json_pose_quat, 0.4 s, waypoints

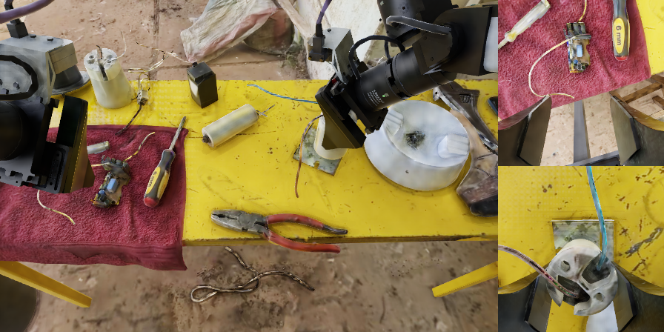R 369 -152 66, 29 51 -81, 83 -55 -5, 57. L 263 233 129, 49 -20 -85, -32 -95 4, 66. Camera 37 17 479, 54 -5 -84, -5 -100 3
{"right": {"position": [0.369, -0.152, 0.066], "rotation": [0.168, -0.840, -0.444, -0.262], "gripper": 0.057}, "left": {"position": [0.263, 0.233, 0.129], "rotation": [0.063, 0.949, -0.151, 0.270], "gripper": 0.066}}

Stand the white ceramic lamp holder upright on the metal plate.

{"right": {"position": [0.371, -0.147, 0.071], "rotation": [0.167, -0.821, -0.456, -0.300], "gripper": 0.015}, "left": {"position": [0.270, 0.235, 0.137], "rotation": [0.047, 0.945, -0.141, 0.291]}}
